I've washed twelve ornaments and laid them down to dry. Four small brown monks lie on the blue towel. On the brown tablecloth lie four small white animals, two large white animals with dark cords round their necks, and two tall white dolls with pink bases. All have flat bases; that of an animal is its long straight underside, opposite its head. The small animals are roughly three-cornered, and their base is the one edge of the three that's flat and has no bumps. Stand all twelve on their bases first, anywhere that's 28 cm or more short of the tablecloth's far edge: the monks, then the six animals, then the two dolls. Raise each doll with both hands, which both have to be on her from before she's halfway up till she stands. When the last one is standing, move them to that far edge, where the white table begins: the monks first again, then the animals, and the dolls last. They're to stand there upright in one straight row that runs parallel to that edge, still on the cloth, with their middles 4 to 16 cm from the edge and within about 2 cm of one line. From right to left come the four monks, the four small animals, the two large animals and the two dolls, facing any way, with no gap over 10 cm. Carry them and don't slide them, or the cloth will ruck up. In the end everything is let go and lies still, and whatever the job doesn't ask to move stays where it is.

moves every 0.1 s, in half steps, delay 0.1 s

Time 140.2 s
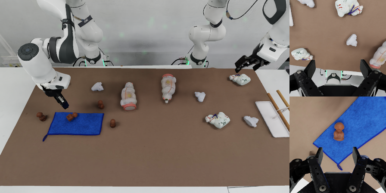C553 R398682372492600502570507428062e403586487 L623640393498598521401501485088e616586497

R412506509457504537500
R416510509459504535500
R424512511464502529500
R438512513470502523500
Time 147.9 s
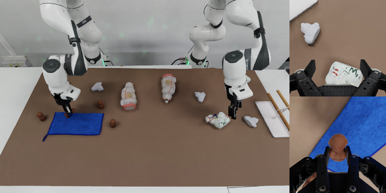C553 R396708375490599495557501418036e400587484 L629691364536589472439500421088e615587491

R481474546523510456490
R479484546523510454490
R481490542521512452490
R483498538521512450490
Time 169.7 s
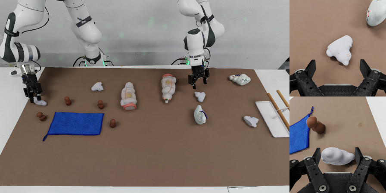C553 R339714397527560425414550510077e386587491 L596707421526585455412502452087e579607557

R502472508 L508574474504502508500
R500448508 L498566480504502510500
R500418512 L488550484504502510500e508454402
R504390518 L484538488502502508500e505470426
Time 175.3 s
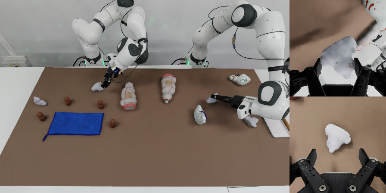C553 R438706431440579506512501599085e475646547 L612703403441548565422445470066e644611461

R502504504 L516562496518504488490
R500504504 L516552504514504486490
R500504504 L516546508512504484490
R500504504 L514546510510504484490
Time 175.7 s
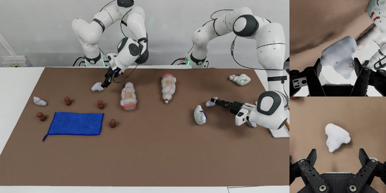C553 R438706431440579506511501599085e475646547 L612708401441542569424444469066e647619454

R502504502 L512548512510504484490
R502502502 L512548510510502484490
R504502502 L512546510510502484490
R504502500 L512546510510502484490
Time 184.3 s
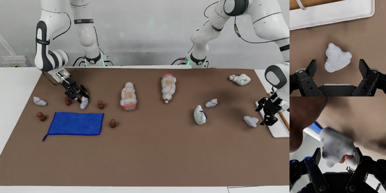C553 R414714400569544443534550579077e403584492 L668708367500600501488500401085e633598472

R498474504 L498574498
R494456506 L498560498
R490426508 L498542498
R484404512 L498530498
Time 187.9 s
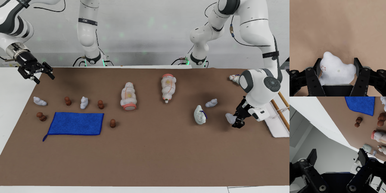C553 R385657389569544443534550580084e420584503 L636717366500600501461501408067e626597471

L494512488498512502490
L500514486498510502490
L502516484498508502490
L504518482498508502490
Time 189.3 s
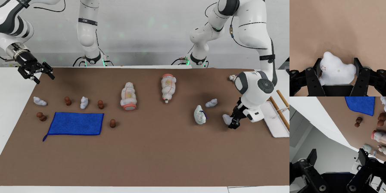C553 R385657389569544443534550580084e420584503 L634721367501600500457501410067e626597470

L504508486
L504508488
L502508492
L500508496
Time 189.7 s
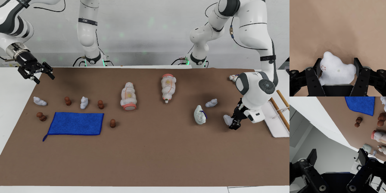C553 R385657389569544443534550580084e420584503 L635721365501600500456500410067e626598469

L498508498
L496508500
L496508502
L496508502
L496504502502500500519
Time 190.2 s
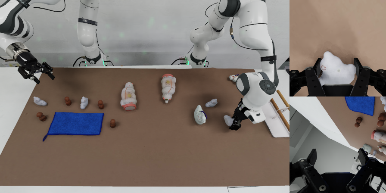C553 R385657389569544443534550580084e420584503 L635721365500600500455500410067e626598469

L496502502502500500519
L496500502502500500519
L496496502502500502513
L498468498
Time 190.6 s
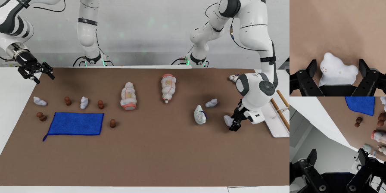C553 R385657389569544443534550580084e420584503 L635723365500600500455501411085e627599468

L500500500
L500500500
hold
hold
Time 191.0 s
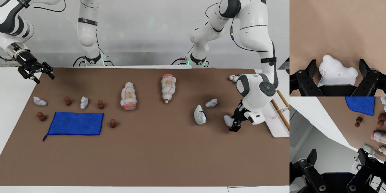C553 R385657389569545443533550580084e421584503 L636723364500600500455500411085e627599468

hold
L498488502
L498478502
L498458502
L496440502
L496410504
L494384510
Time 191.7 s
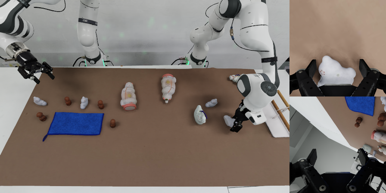C553 R385657389569545443533550580084e421584503 L636721363500600500455500411085e627599468

L496370512506500512500
L496364514510498522500
L502394512515498534500
L504426506519498542500
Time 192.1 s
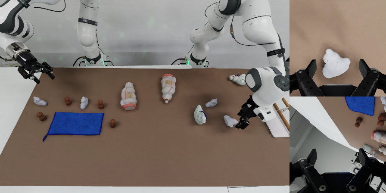C553 R385657389569545443533550580084e421584503 L638707363495600504455501411085e627597470

L502458500521498548500
L498478490521500550500
L496490482521500552500
L492494478521500552500
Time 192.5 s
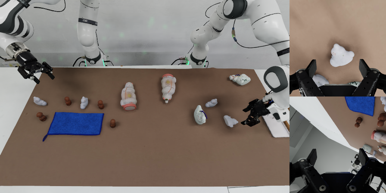C553 R385657389569545443533550580084e421584503 L642702365475596515456502410085e633601467

L490496476517500544500
L488494478511500534500
L484490480508500526500
L480484486506500522500
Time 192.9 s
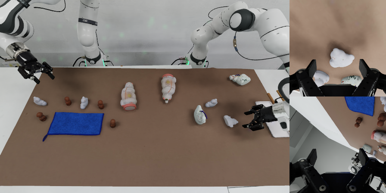C553 R385657389569545443534550580084e421584503 L644707363457587523456502410085e642612458

L478478490506500520500
L480476492504500520500
L482478494504500518500
L482474494502500516500
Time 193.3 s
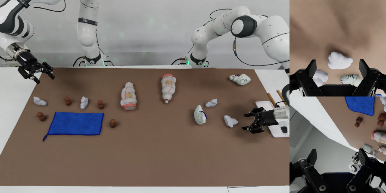C553 R385657389569545443534550580084e421584503 L644710362451583526456502410085e645618454

L480470496502500512500
L478466496500500510500
L478462498500500508500
L478462498500500508500
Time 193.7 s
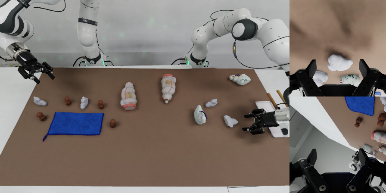C553 R385657389569545443534550580084e421584503 L645711362448581527456502410085e646621453

L478462500500500508500
L482468500
L488478502
L494488504
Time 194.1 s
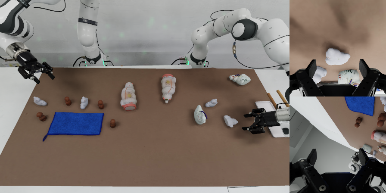C553 R385657389569545443534550580084e421584503 L642707361446580527456500410085e646621453

L498494506
L500496506
L500498506
L500500506
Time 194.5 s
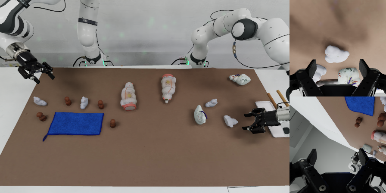C553 R385657389569545443534550580084e421584503 L642706361445579527456500410085e646621453

L500502506
L500502506
L500502504
hold
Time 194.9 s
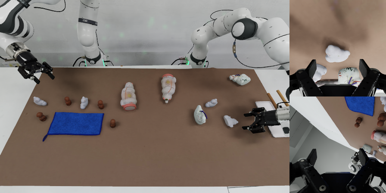C553 R385657389569545443533550580084e421584503 L642706361445579527456500410085e646620453

hold
hold
hold
L500502496
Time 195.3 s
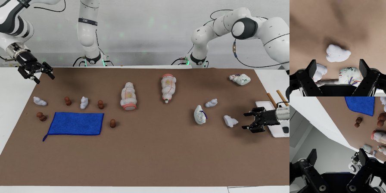C553 R385657389569545443533550580084e421584503 L642706362445579527456500410085e646620453

L500502496
L500502496
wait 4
L484522508
L468542515
L458554519
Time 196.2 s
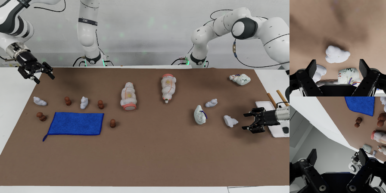C553 R385657389569545443533550580084e421584503 L641707362445580526457500410085e646620453

L456556523
L464544521
L472534518
L482522514
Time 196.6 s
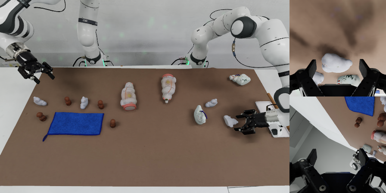C553 R385657389569545443533550580084e421584503 L636716364445579527458501409085e644619454

L486516510
L490508506
L492500502
L494496500496504500500
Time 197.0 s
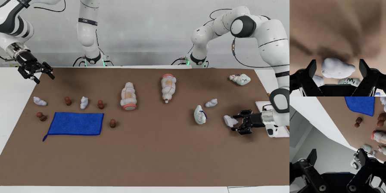C553 R385657389569545443533550580084e421584503 L634720366445579527458502409085e644618454

L496494498496504500500
L494496498496504500460
L494496500496504502460
L494498500496504502460
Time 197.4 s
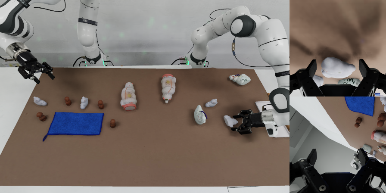C553 R385657389569545443533550580084e421584503 L634719366446580526458502409077e644617454

L496500500498504502460
L498500500498504502460
L498500500498502500460
L500486500500502494460
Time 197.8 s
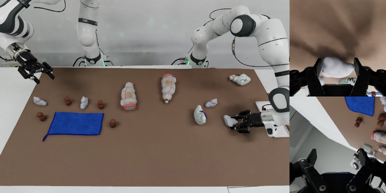C553 R385657389569545443533550580084e421584503 L633719366446580526457500410066e643617455

L500472500502500488490
L504460500502500472490
L508452504507498456490
L510458506509496446490
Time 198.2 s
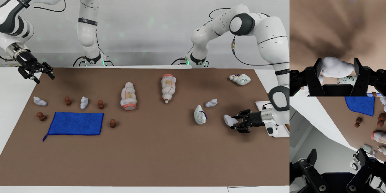C553 R385657389569545443533550580084e421584503 L633716365450582526456502410066e641615455

L512468508509496440490
L514480508509494440490
L518490508507494440490
L520494506507494440490
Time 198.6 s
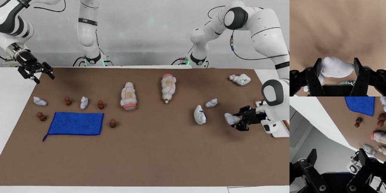C553 R385657389569545443533550580084e421584503 L632710365473592529458516410066e633609458

L522496506507494440490
L522494504507492440490
L520492502505492440490
L520490502505492440490
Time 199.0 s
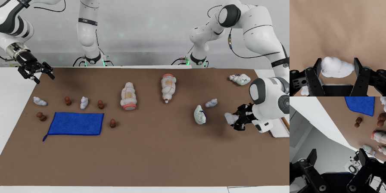C553 R385657389569545443533550580084e421584503 L633710366499595531465529411066e626607458

L520488502505494440490
L520486504507494440490
L520486502505494440490
L518488498505492440490
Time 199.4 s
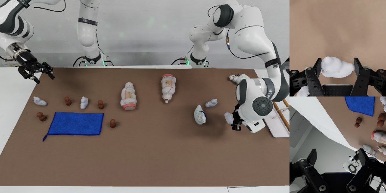C553 R385657389569545443533550580084e421584503 L633709367524591534475539411066e619607457

L514492494505492440490
L512496490505492438490
L510496484505494438490
L510500480503494438490
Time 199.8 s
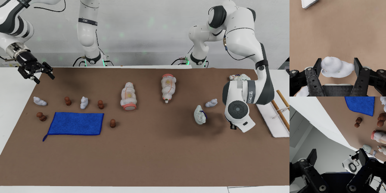C553 R385657389569545443533550580084e421584503 L633707369547580537487547413066e613609455

L510504476503494438490
L512508476501494436490
L514510474501494436490
L512516474499494452490
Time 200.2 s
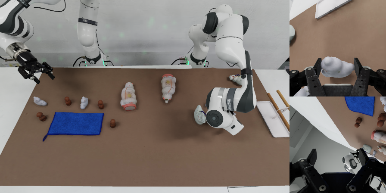C553 R385657389569545443533550580084e421584503 L633708370566564539501552414066e606615450

L510520474497494468490
L512516474496496480490
L516508476494496484490
L516504478494496486490
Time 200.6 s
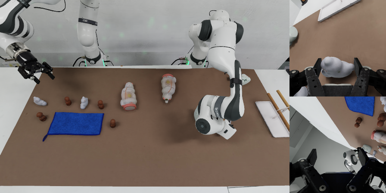C553 R385657389569545443533550580084e421584503 L633712369573555541508552415066e601622446

L512502480494496486490
L510506480494498486490
L510510480494498486490
L510508480494498488490
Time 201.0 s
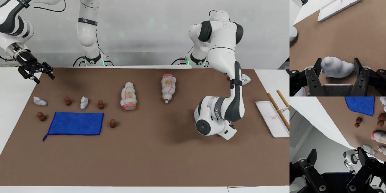C553 R385657389569545443533550580084e421584503 L633713369573555541509552415066e601622445

L508508480494498488490
L508508480494498488490
L508508480494498488490
L508508480494498488490
L508508480494498488490
L506508482496498490490
L504508486498498492490
L502510488
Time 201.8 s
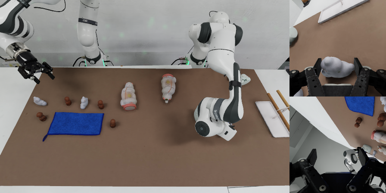C553 R385657389569545443533550580084e421584503 L634713368575552541511551415066e601624445

L502510490
L502510492
L500510494
L500510494
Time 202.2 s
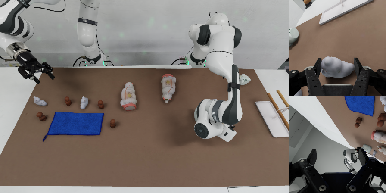C553 R385657389569545443533550580084e421584503 L634713367576550542513551415066e600626443

L500510494
L500504494496502502519
L500500494496502502519
L500498494496502502519
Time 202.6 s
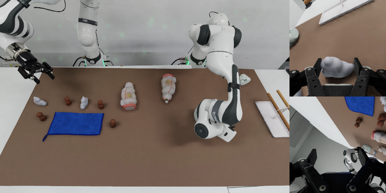C553 R385657389569545443533550580084e421584503 L634713367576550542513551415069e600626443

L500496496498502502513
L492476494
L482458490
L468430485
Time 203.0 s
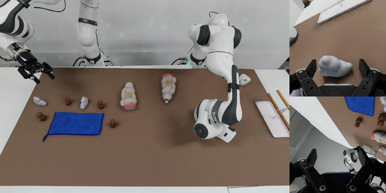C553 R385657389569545443533550580084e421584503 L634713366576551541513549414085e600627443

L458410485502502504500
L468386509506504518500
L483370534509508532500
L509372572509510546500
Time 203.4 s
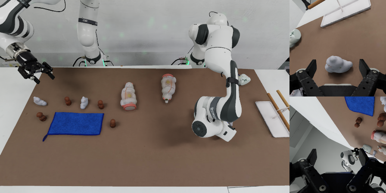C553 R385657389569545443533550580084e421584503 L629703363576552539512548413085e599624445

L528378602509512556500
L540406623507514556500
L542434633507516554500
L532460629505516546500
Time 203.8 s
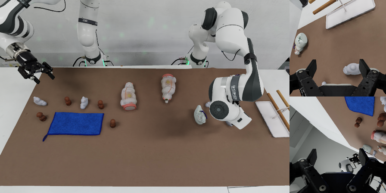C553 R385657389569545443533550580084e421584503 L633687370564567538497552414085e605609456

L526480628505516542500
L524490626503518540500
L524494622501518540500
L526494624499518540500
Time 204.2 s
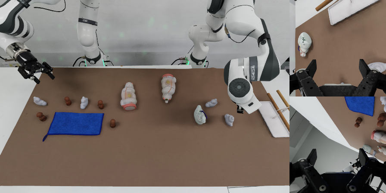C553 R385657389569545443533550580084e421584503 L639683383553577536483552416085e612595472

L528492626497518540500
L526492626497518540500
L526494628495518540500
L526494626493518540500
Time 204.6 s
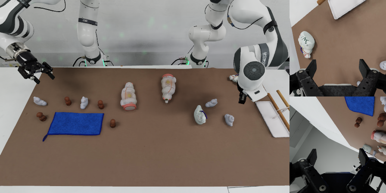C553 R385657389569545443533550580084e421584503 L646683397541585534469548418085e615588487

L524496624493518540500
L522498622491520540500
L520498622489520538500
L518498618487520538500
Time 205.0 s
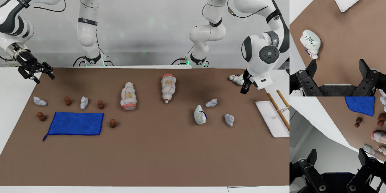C553 R385657389569545443533550580084e421584503 L652683411528591531456541420085e617585503

L516502618487520538500
L514504616485520538500
L514508614483520538500
L501506586486516528500e500514616
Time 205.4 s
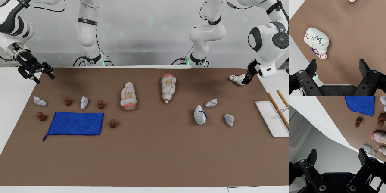C553 R385657389569545443533550580084e421584503 L659683425515595527444531423085e618584517

L499510584484516528500e500518612
L497516584484518528500
L497520586483520530500
L489516572484516526500
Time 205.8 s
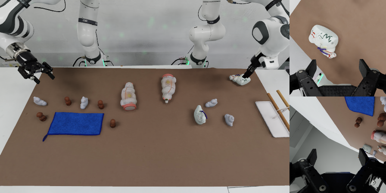C553 R385657389569545443533550580084e421584503 L665685436506597524437522425085e618585527

L487516564484514524500
L483514556484512522500
L483514550484512520500
L483512544484512518500
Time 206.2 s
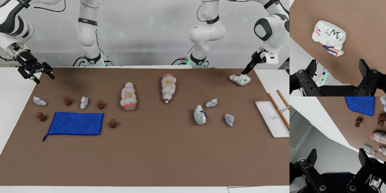C553 R385657389569545443533550580084e421584503 L668687445498598521432514428085e619587534

L481510538484510516500
L477508532484510514500
L478506528484508512500
L476506526486508512500
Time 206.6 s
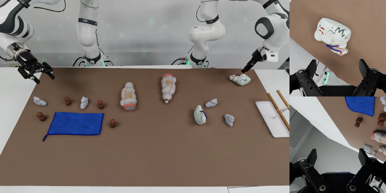C553 R385657389569545443533550580084e421584503 L670689449493598519430509429085e619588537

L476506526486508512500
L478506526486508512500
L476504520486508510500
L474502516486508508500
